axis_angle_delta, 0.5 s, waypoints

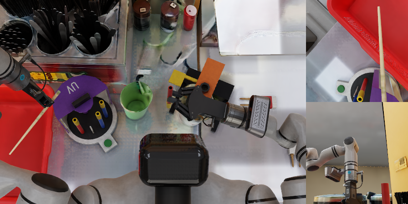R 276 -12 281, 22 94 25, 97 -23 -1, 11. L 280 303 240, -4 -25 -97, 72 67 -20, 4. Camera -62 38 1220, 33 0 -95, -1 -100 0

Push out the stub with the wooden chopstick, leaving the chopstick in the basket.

right position: 0.0 0.0 0.0; rotation: -0.78 0.43 0.45 0.1; gripper: 0.0
left position: -0.9 12.0 -13.2; rotation: 0.89 0.25 0.37 21.2; gripper: 0.0
